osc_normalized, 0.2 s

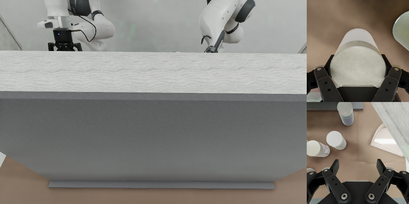R 374 -447 274, 47 0 -88, 0 -100 1, 87. L 514 18 87, -3 -1 -100, 70 -71 -1, 77. Camera 1055 -30 879, -60 0 -80, -1 100 1

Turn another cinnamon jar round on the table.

[0.000, 0.000, 0.000, 0.000, 0.000, 0.000, -1.00, 0.001, 0.006, 0.006, 0.005, 0.002, -0.003, 0.19]
